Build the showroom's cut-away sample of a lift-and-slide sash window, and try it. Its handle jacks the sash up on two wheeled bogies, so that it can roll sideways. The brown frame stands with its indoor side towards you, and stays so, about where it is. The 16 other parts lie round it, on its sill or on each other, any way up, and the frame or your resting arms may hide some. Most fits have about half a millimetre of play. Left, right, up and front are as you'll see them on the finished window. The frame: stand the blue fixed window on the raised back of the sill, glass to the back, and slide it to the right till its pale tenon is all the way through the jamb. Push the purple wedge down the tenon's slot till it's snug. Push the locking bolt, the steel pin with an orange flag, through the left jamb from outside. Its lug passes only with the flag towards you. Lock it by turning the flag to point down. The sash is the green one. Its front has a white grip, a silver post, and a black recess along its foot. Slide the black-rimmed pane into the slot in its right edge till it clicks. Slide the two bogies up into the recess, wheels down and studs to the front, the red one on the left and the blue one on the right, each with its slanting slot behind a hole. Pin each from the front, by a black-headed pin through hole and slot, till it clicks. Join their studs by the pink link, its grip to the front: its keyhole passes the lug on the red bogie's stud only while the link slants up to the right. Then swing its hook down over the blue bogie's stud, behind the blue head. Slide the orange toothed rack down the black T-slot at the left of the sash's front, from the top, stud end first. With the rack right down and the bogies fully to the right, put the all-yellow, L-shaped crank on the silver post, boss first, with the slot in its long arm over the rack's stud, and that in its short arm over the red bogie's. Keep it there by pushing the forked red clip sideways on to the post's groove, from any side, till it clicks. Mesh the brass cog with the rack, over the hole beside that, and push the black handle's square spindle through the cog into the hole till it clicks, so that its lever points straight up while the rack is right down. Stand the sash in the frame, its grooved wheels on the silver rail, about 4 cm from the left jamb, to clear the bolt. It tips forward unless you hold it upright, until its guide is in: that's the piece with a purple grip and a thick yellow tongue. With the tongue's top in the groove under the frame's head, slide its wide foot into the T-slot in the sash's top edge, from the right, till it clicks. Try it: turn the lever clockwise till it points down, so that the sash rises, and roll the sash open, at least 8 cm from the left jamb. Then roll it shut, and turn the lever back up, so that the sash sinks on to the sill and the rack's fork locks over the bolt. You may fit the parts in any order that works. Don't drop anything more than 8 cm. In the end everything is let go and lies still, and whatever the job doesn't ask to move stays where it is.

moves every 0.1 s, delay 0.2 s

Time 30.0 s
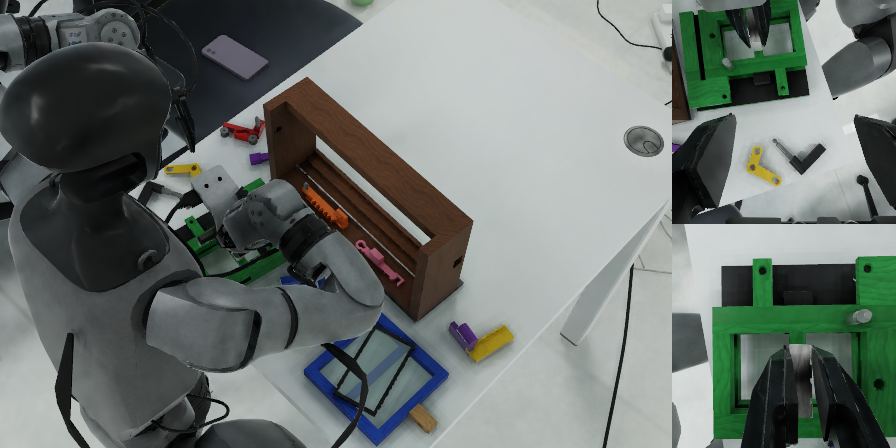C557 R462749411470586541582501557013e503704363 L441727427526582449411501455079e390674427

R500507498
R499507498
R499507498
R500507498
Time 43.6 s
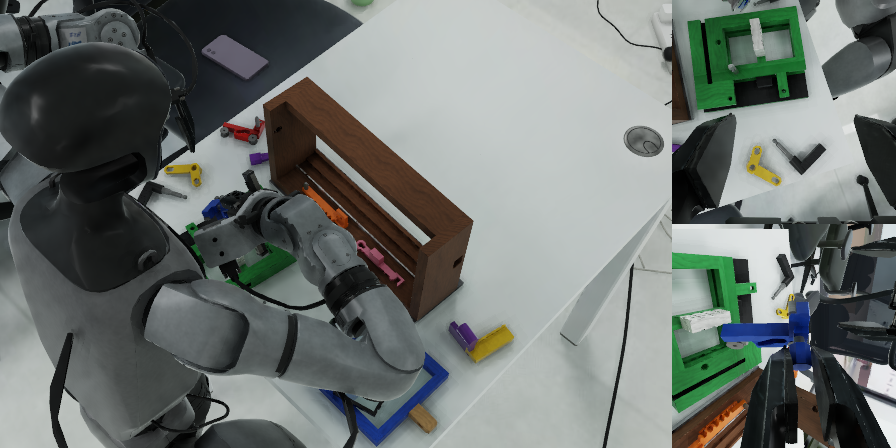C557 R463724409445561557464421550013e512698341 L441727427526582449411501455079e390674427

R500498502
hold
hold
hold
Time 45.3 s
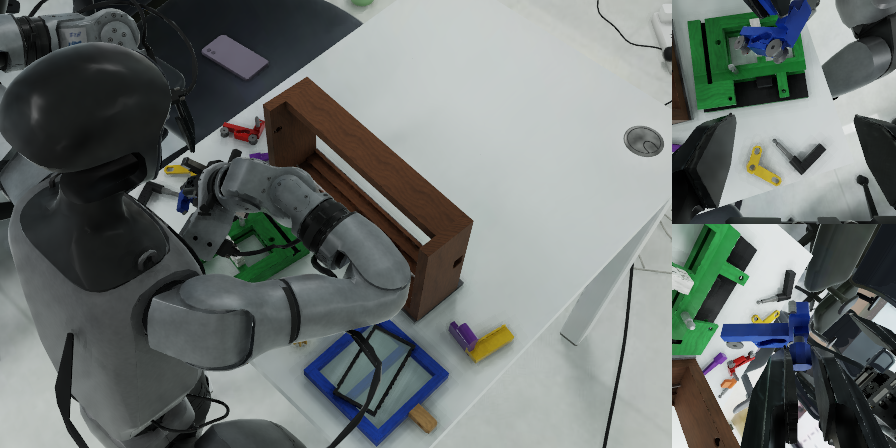C557 R451724415450573547419441506013e509693363 L441727427526582449411501455079e390674427

R491511505506486484490
R491512505506486484490
R492513506506486484490
R493514505507486484490
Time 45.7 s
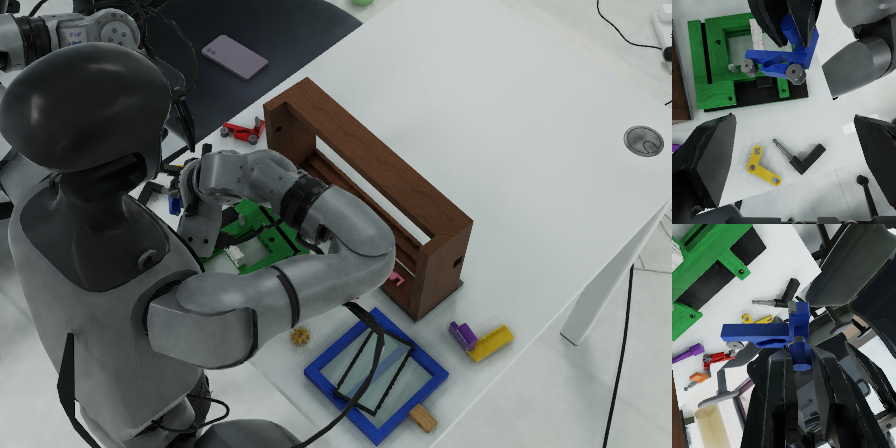C557 R446727417456578544411457485013e505690371 L441727427526582449411501455079e390674427

R493515506507486484490e483498516
R493517506507486484490
R494518507507486484490
R496521507507486483490
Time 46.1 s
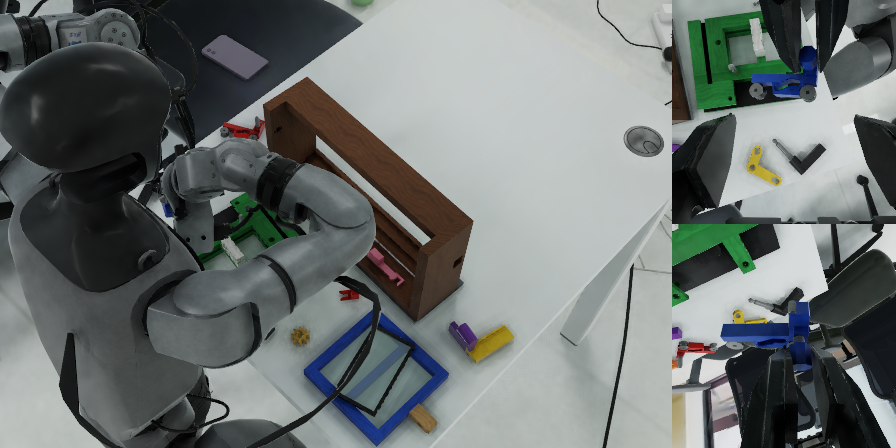C557 R442730418461582543409474468013e501688377 L441727427526582449411501455079e390674427

R496523507507486484490
R498527506506490488490
R501528505504495492490
R502525504502498495490
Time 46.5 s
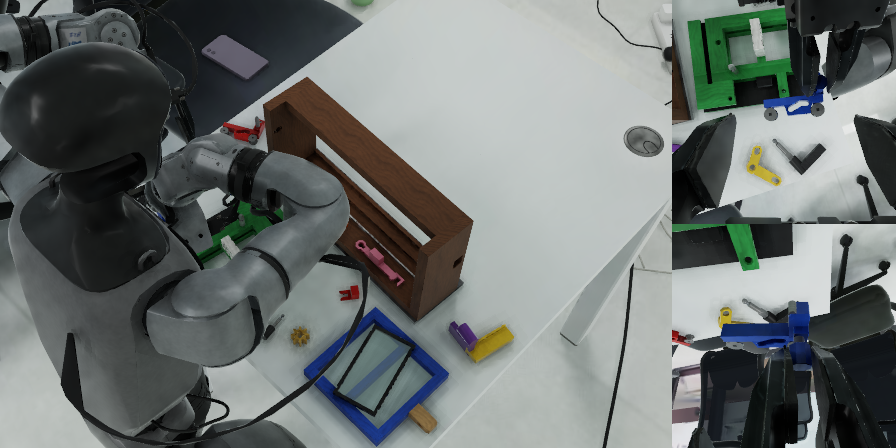C557 R437737419469585543415495447013e493688383 L441727427526582449411501455079e390674427

R501519504501499497490
R504515502
R505513499
R505511497
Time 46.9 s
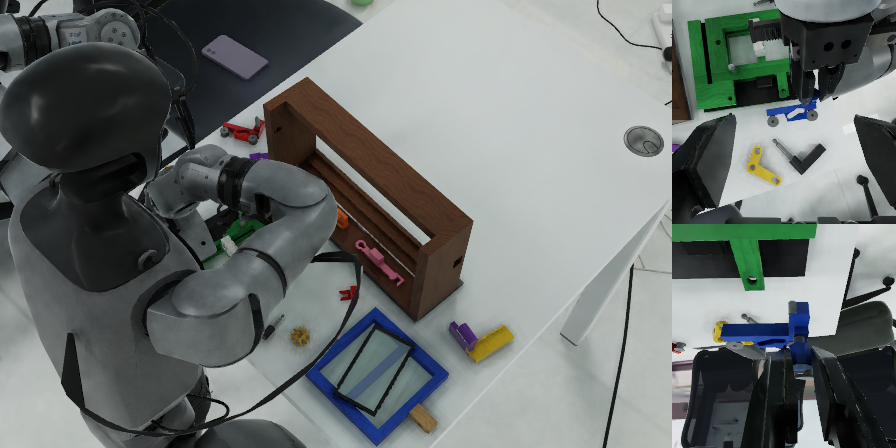C557 R437745420471586543417501444013e490690384 L441727427526582449411501455079e390674427

R504508498
R503507498
R503507499
R503507498
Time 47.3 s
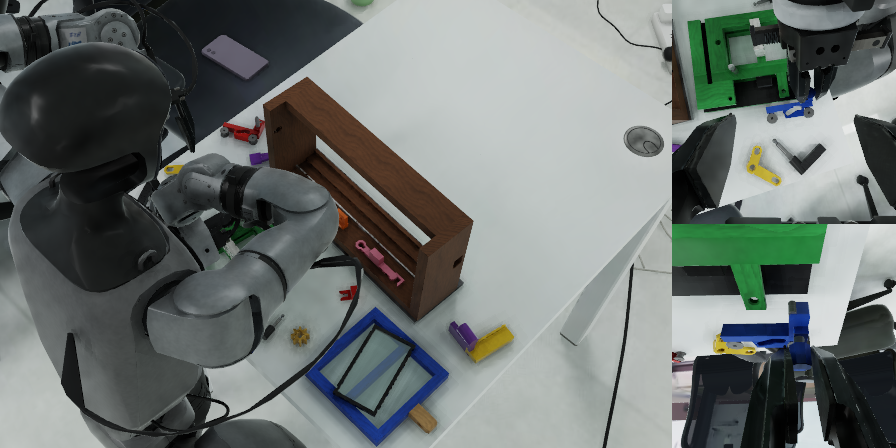C557 R438748419472586543417501444013e490692383 L441727427526582449411501455079e390674427

R504507498
R504506499
R503506499
R502504499
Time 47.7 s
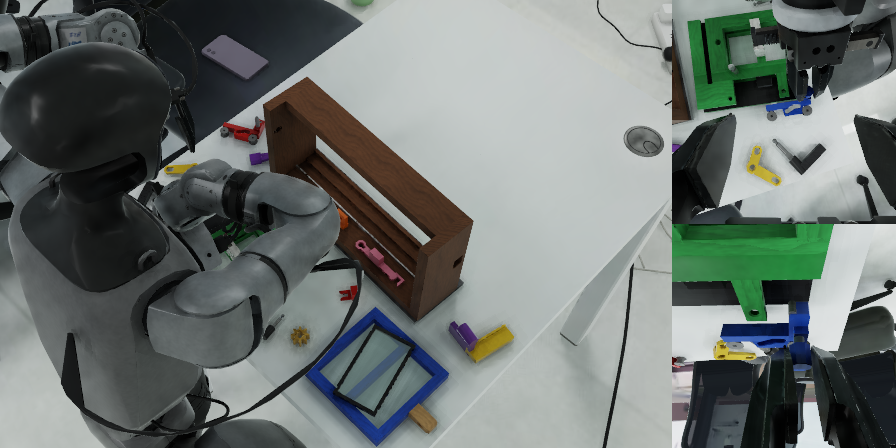C557 R438750419472586543417501444013e490693382 L441727427526582449411501455079e390674427

R502503499
R502502500
R501502500
R501502500
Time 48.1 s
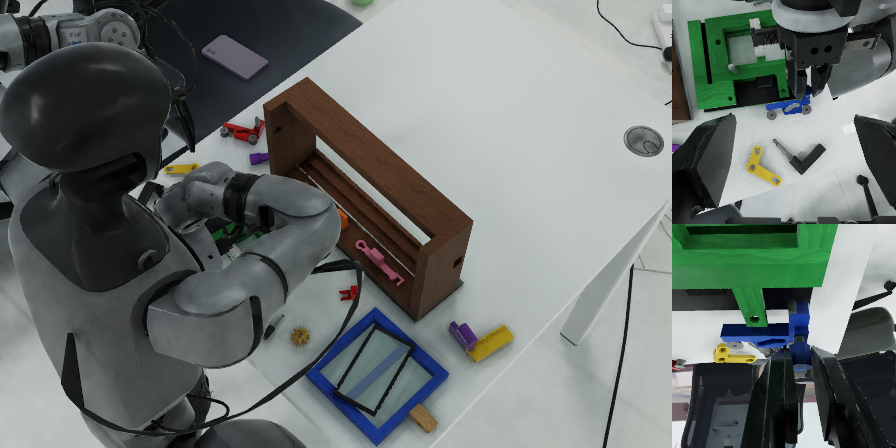C557 R439751419472586543417501444013e491694382 L441727427526582449411501455079e390674427

R502502500
R501502500
hold
hold
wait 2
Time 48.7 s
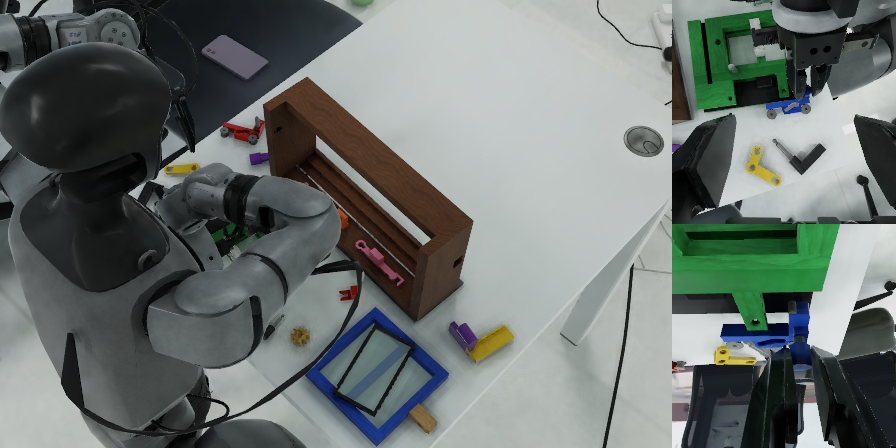C557 R439751418472586543417501444013e491694382 L441727427526582449411501455079e390674427

R501502499
R501503498500500499490
R502504498
R501504498499500499490
R500502498
hold
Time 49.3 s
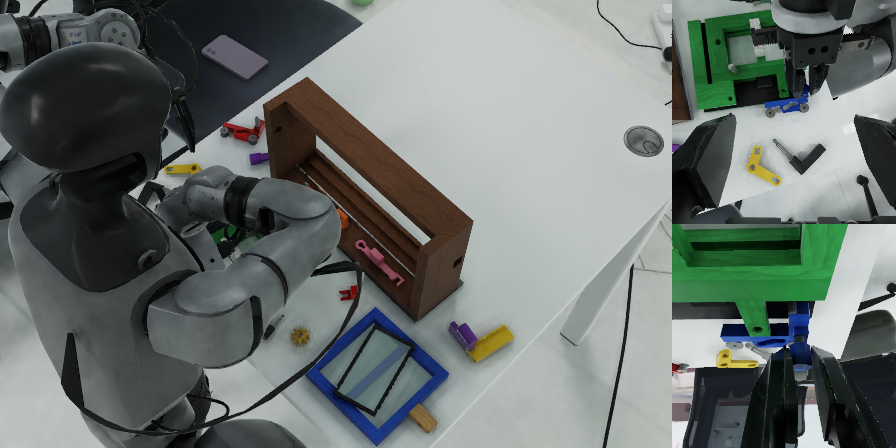C557 R439752418473586543417502444013e491695382 L441727427526582449411501455079e390674427

hold
R499500498
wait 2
R499501498499499499508
R499501498
R500502499
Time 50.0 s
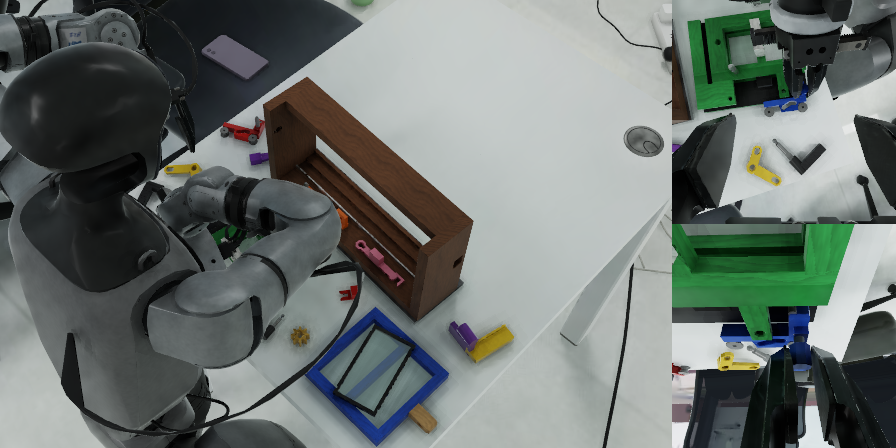C557 R440753418474586543417502444013e491695381 L441727427526582449411501455079e390674427

R500503500
R502503499
R504503497
R504503494
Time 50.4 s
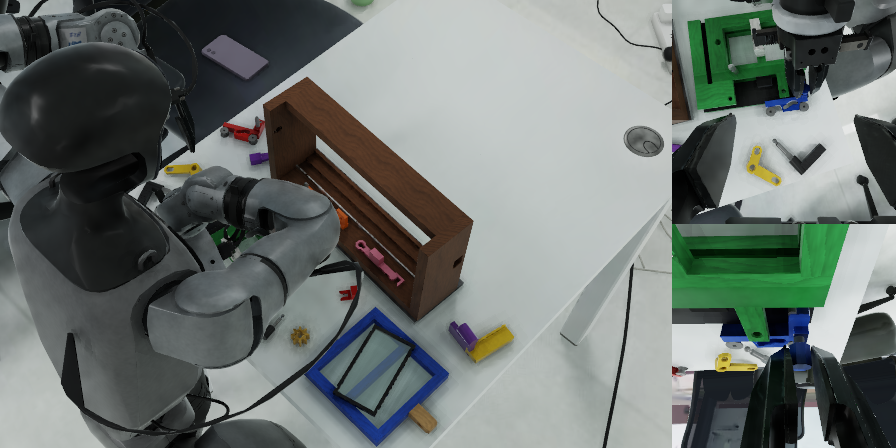C557 R439753418474587543417502444013e490695382 L441727427526582449411501455079e390674427

R503503494
R502503495
R502503497
R502503497
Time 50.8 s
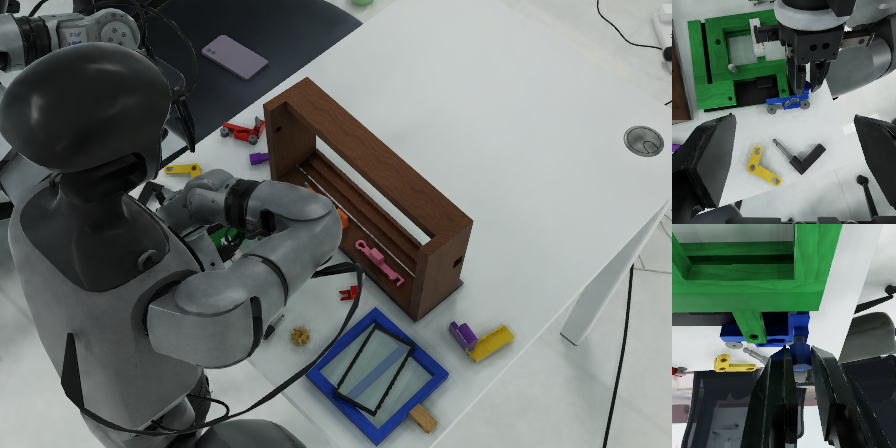C557 R439753417473586543417502444013e491695381 L441727427526582449411501455079e390674427

R502503498
R503503498
R503503498
R502503498
R502502498
R502502498
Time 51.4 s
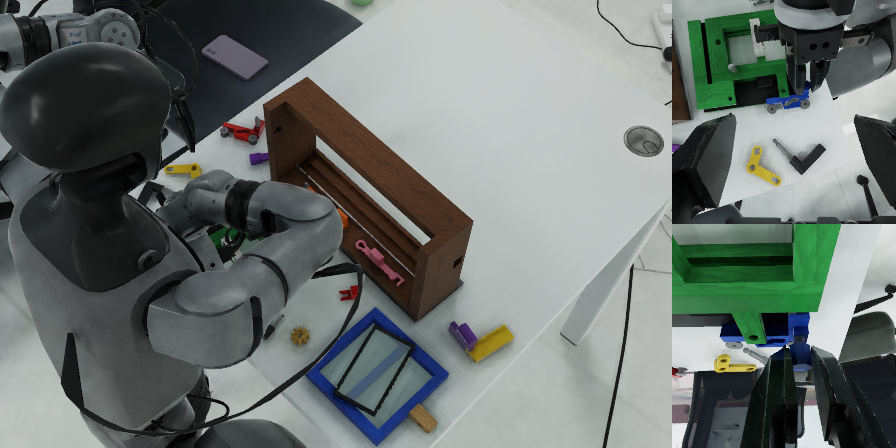C557 R440753417473586543417502444013e491695381 L441727427526582449411501455079e390674427

R502502498
R501502498
R501502498
R502502499
R501502499
R501502499
R502502499
R501502499
R500499502
R498497505
R497497504
R498497504
R498496504
R497496504
R497496504
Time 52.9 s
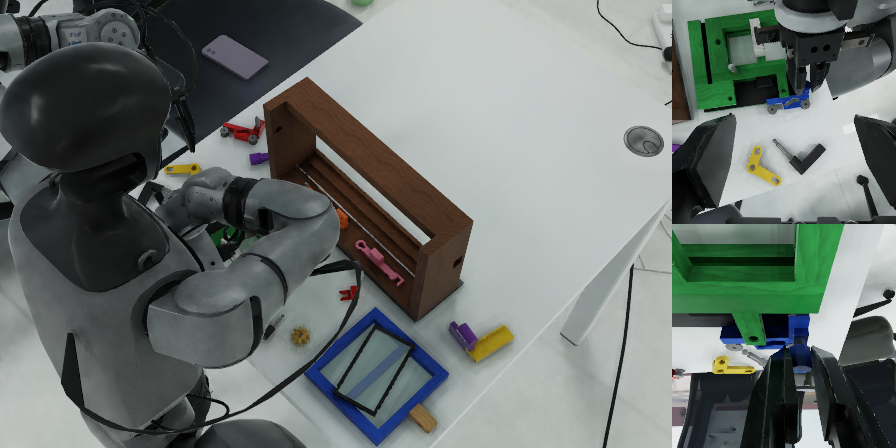C557 R439753417474587541418502443013e490695382 L441727427526582449411501455079e390674427

R498496504
R498496504
R497496504
R497496504
R498496504
R498496504
R497496504
R498496504
R498496504
R497496504
R498498504498501500500
R499499503495501498500
R501502503496501497500
R501503503
R499502503
R500500501
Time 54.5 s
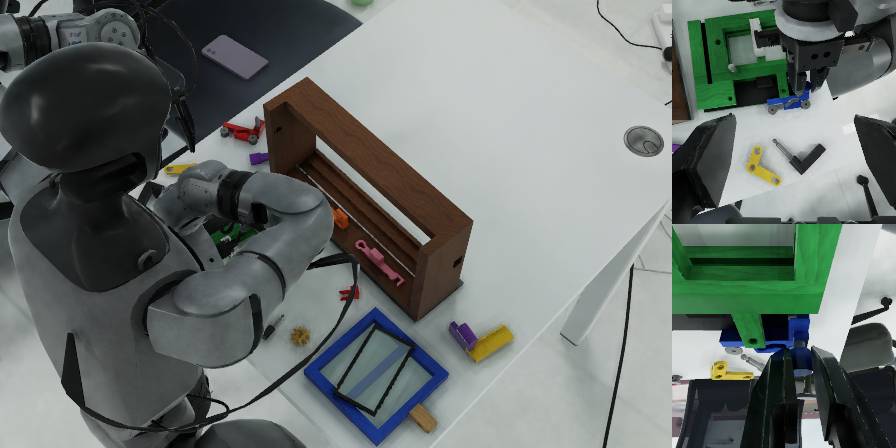C557 R439754417476590537418502442013e488694383 L441727427526582449411501455079e390674427

R502499500
R503499499
R503499499
R502499500
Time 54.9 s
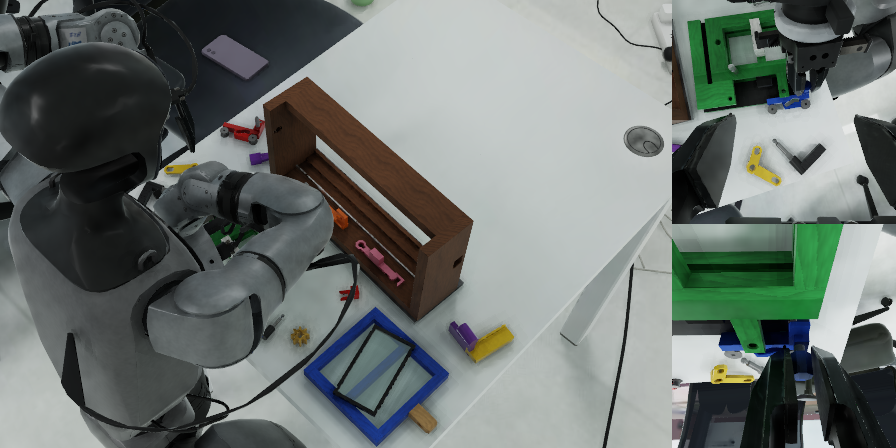C557 R440754416476590537418501443013e489694383 L441727427526582449411501455079e390674427

hold
hold
hold
hold
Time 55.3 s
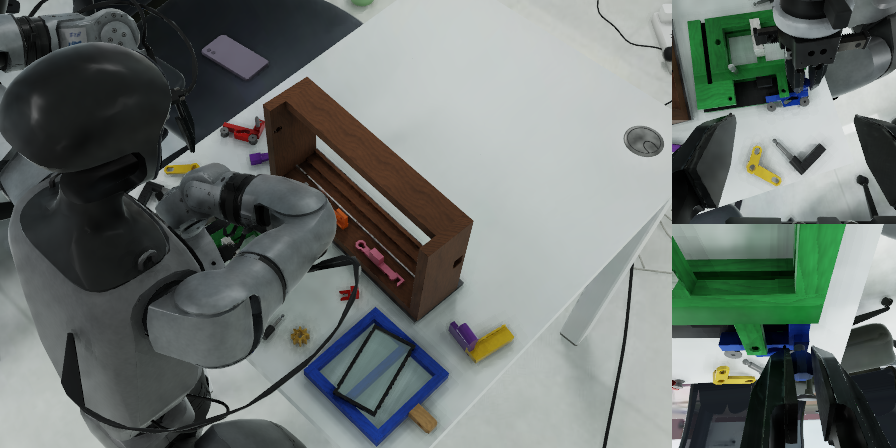C557 R440754416476590537418501443013e489694382 L441727427526582449411501455079e390674427

hold
R502499498
R504499496499500499500
R503500495
R501500497
R502500496498500499500
R502500495
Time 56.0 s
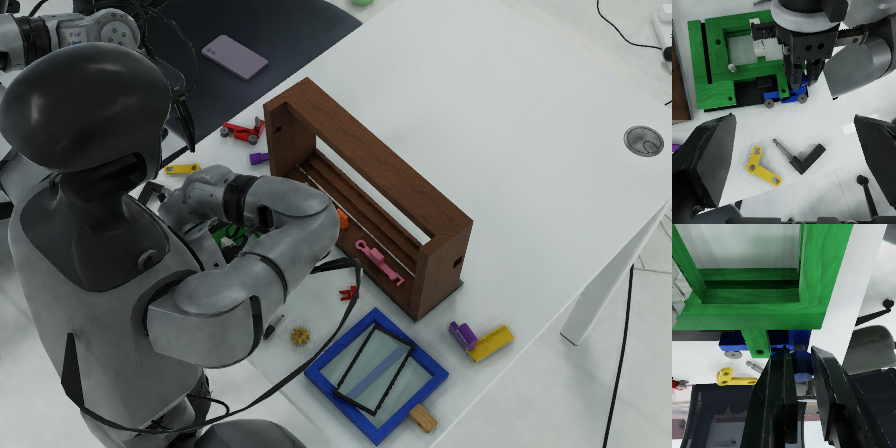C557 R441754415477590537418502443013e490694382 L441727427526582449411501455079e390674427

R503500494497500499500
R503500494497499499500
R502500495
R501500497
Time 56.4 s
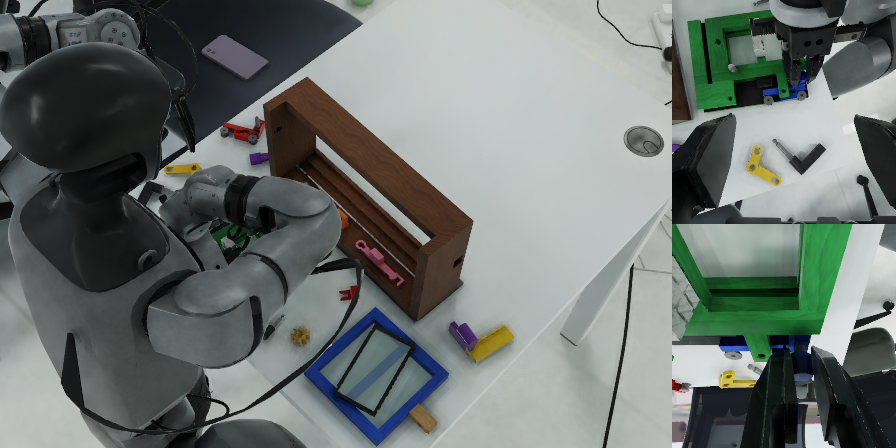C557 R442755414478591536417502444013e491694382 L441727427526582449411501455079e390674427

R500500498
R500500498
hold
hold
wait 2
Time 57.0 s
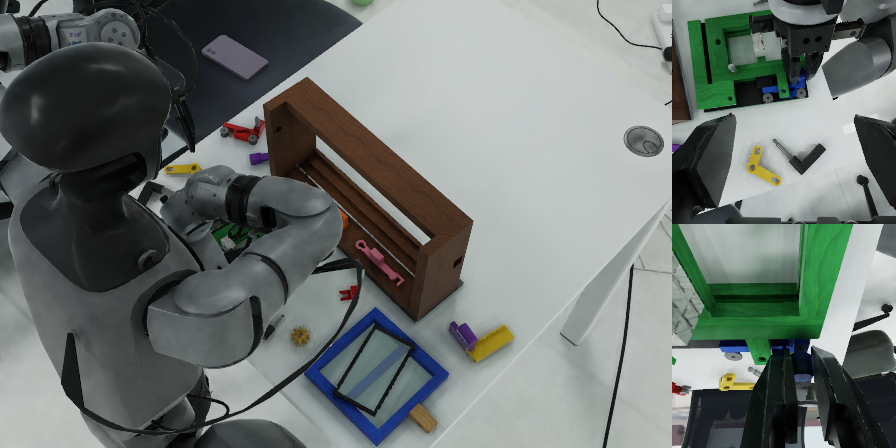C557 R443755413478591535418502443013e491694382 L441727427526582449411501455079e390674427

hold
hold
R499500500500500500514
R499500500500500500511
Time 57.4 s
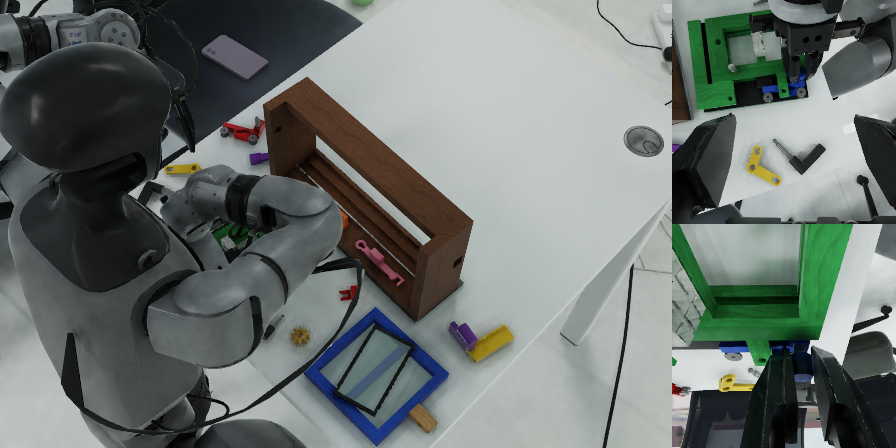C557 R443755413478591534418502443013e491694382 L441727427526582449411501455079e390674427

R499491502502501502506
R500484499
R501476496
R501472495
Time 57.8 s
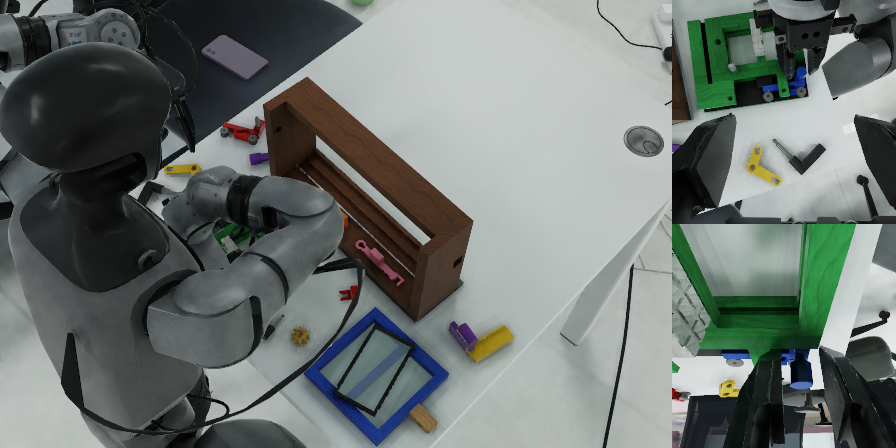C557 R444755411479592533418502443024e492693381 L441727427526582449411501455079e390674427

R500480497
R497488500
R496494502
R497495504
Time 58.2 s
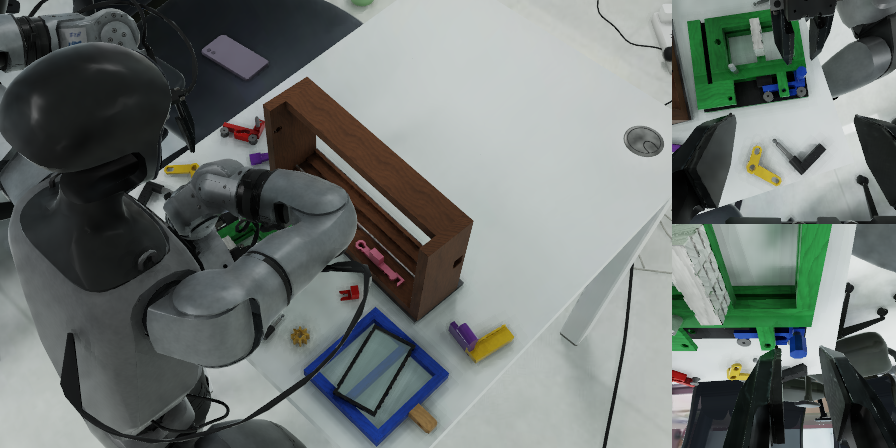C557 R446748409479592533418501443024e495690381 L441727427526582449411501455079e390674427

R498496504
R498496504
R498497503
R499498503
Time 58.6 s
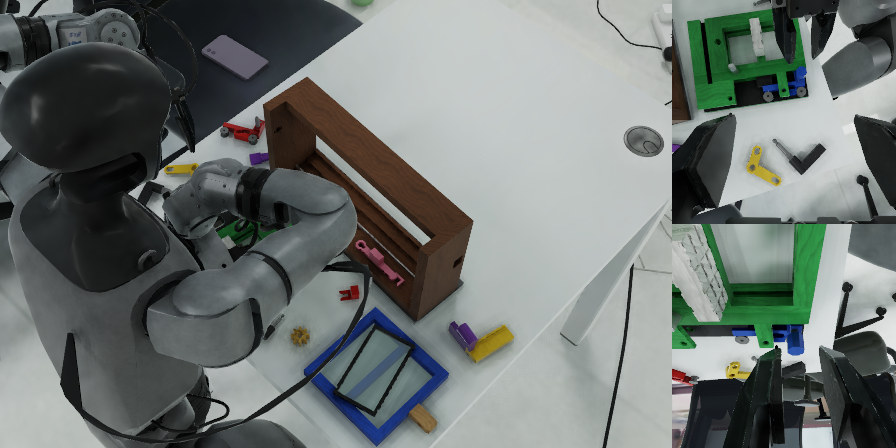C557 R445748409478592533418501443024e495690381 L441727427526582449411501455079e390674427

R499499502
hold
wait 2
L489496508500495501460
L477493517500491502460
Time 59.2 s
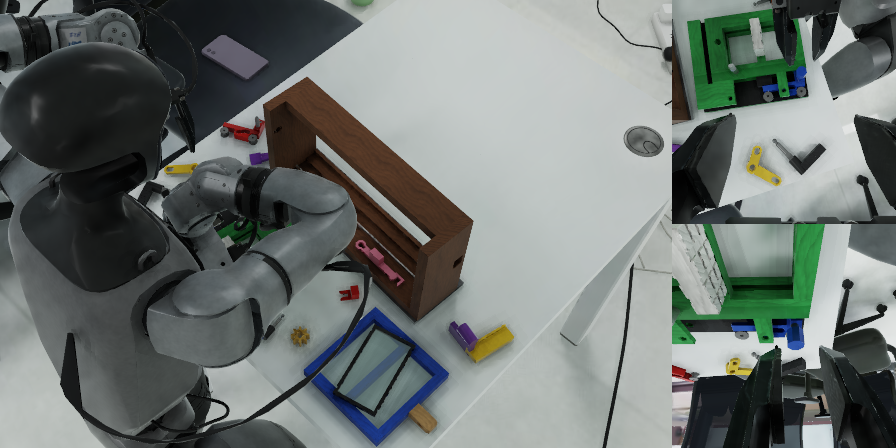C557 R445747410478591534418501443024e495689381 L441727427526582449411501455079e390674427

L478492517500491502467
L485495517499488501486
L488497518499483502495
L490499520499478504500
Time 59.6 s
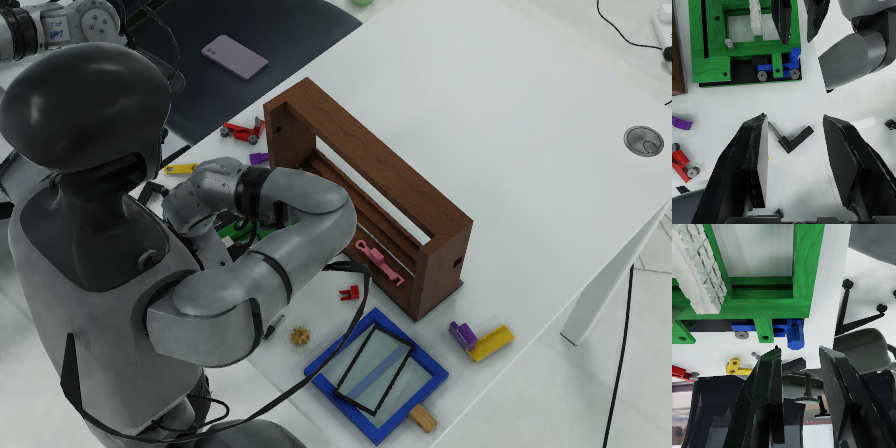C557 R445747410478591534418501443024e495689381 L435725433529583452415499447034e389670425

L493500521499477504500
L496502520499476504500
L496503520499476504500
L498504520499476505500
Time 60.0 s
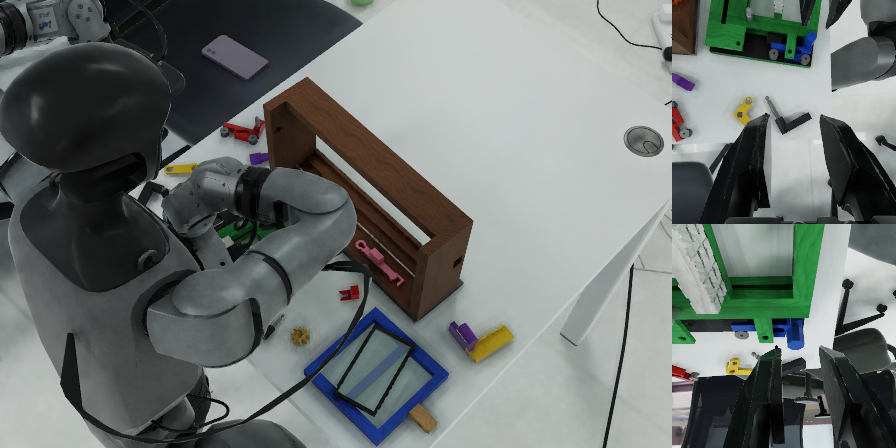C557 R445747410478591534418501443024e495689381 L432725439536584459429495429032e388668424

L499505520499476505500
L501505520500476504500
L503505518500476504500
L504505517499477504500
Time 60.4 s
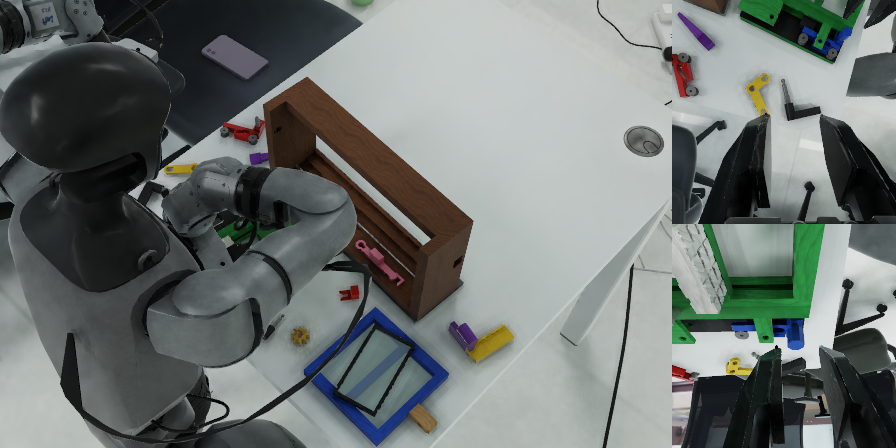C557 R445747410478591534418501443024e495689381 L432726445541586469452491413032e388668423

L505505517499477504500
L506505518500477504500
L506506517500477505500
L506506517500477505500
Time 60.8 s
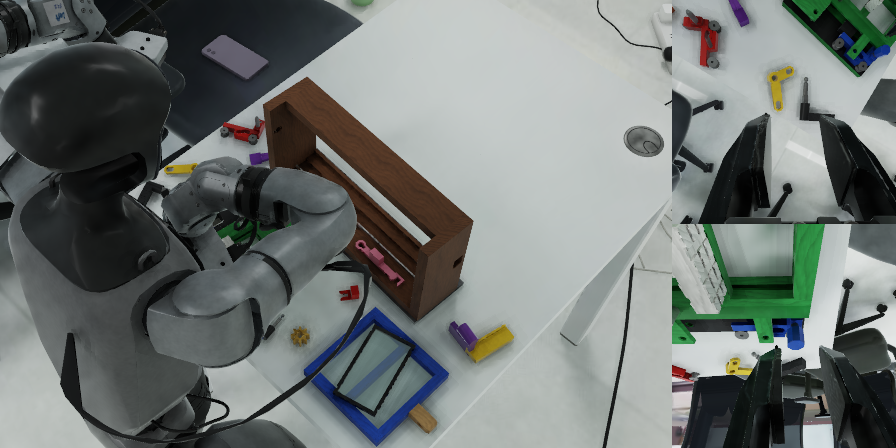C557 R445747410478591534418501443024e495689381 L434728451544587480478489403032e389669424

L506506517500476505500
L507506517500476505500
L507506516500477505500
L506506516500477505500
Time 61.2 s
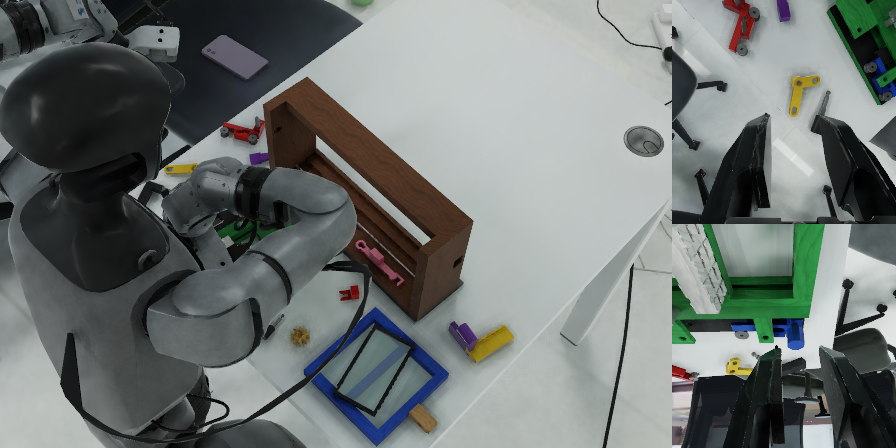C557 R445747410478591534418501443024e495689381 L437731456544590492506488401032e390673427

L506506516500476505500
L508507515500476505500
L509507514499476505500
L509507513499477505500
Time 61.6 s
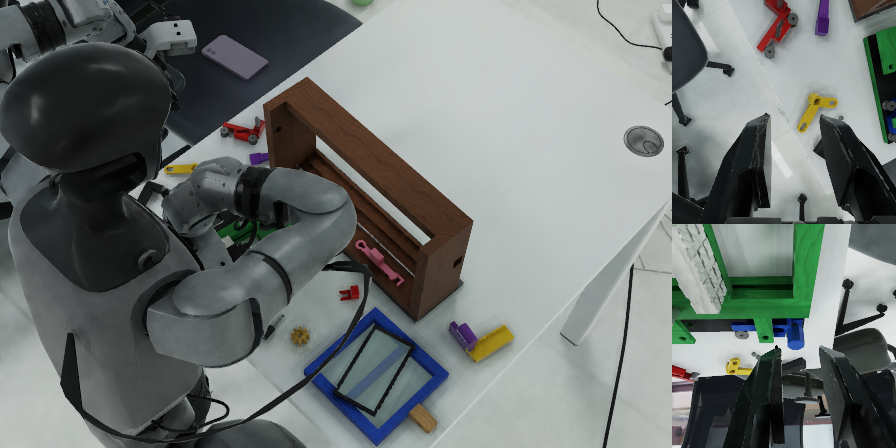C557 R445747410478591534418501443024e495689381 L441734461540592504533489406032e395679431

L510507513499477505500
L512507512500477504500
L513506511500477504500
L516505510500477503500
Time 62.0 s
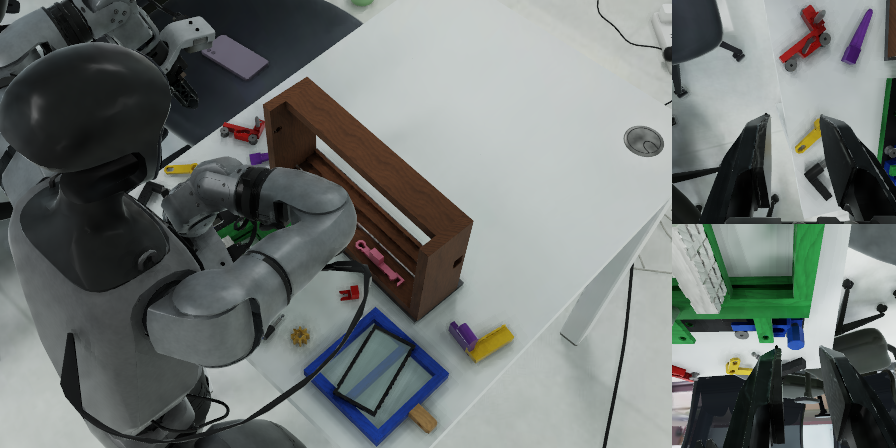C557 R445747410478591534418501443024e495689381 L446738465531594513559492419032e402686435

L518506510499477503500
L521507509500477503500
L521507508500477503500
L519505508501478503500
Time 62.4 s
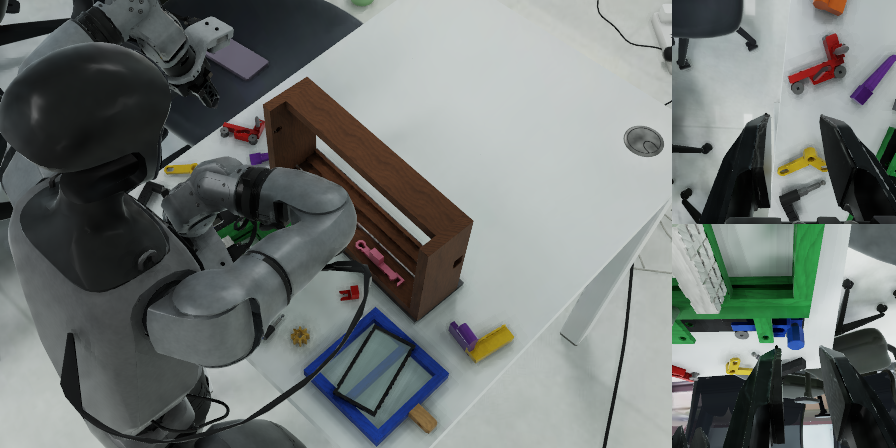C557 R445747410478591534418501443024e495689381 L452742467521596520579495439032e411694436

L516504508502480504500
L516503507502484503500
L516502503502491502500
L514501501503496502500
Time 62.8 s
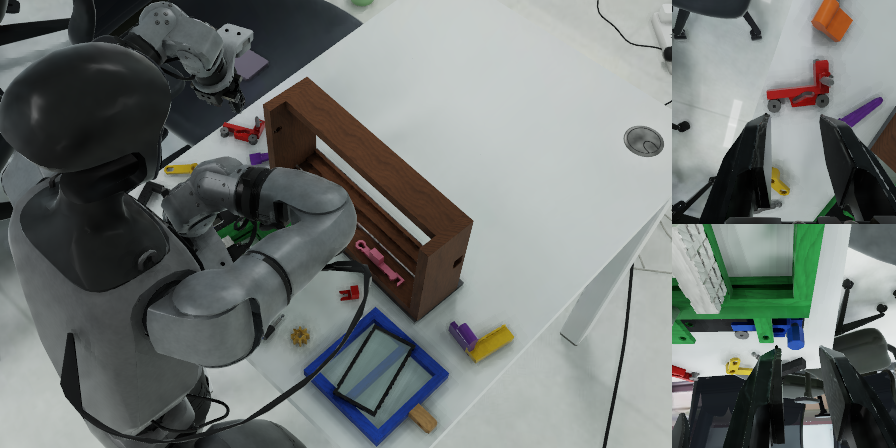C557 R445747410478591534418501443024e495689381 L460746468513597522592497460032e423703434

L513500500503499502500e516505495
L512499501503500501500e515504495
L510497502
L508496503504500501500
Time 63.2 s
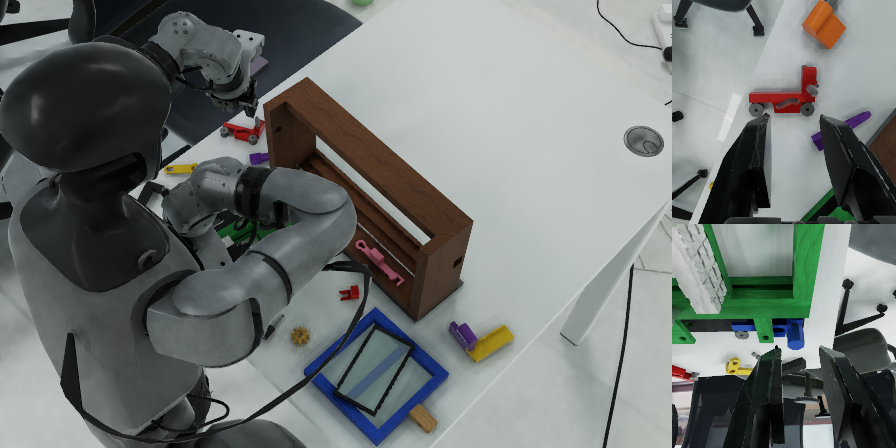C557 R445747410478591534418501443024e495689381 L464748467510597522594498467032e428704432

L511497501503500500500
L512497501503500500500
L509495502503501500500
L507495502503502500500
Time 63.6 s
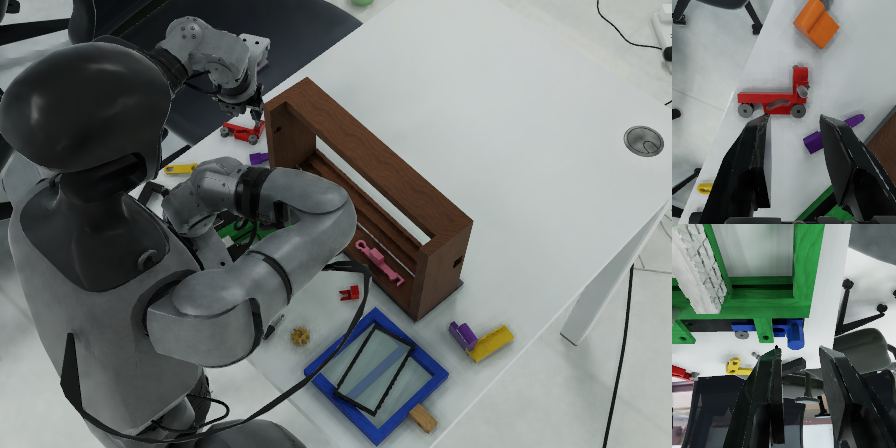C557 R445747410478591534418501443024e495689381 L466749466508597523595499469032e430705431

L506494502503502500500
L506494503503502500500
L506494503503502500500
L505494502503503500500
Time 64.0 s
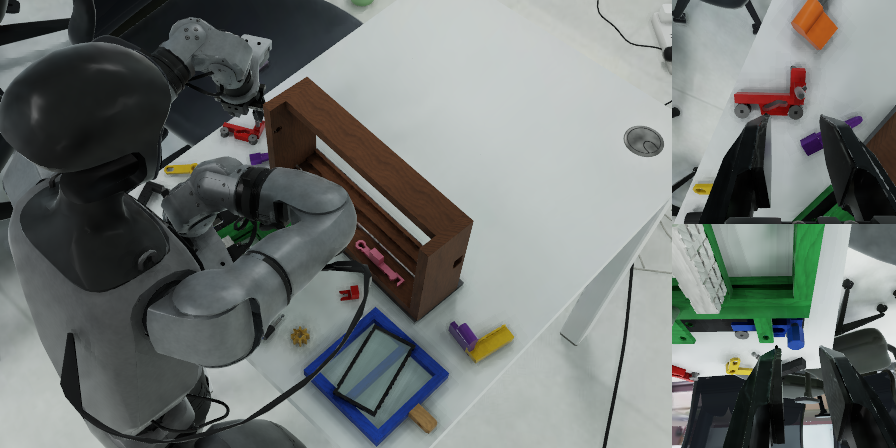C557 R445747410478591534418501443024e495689381 L467750466508597523595499470032e431705431

L503496501502502500500
L503497501
L502498500
hold
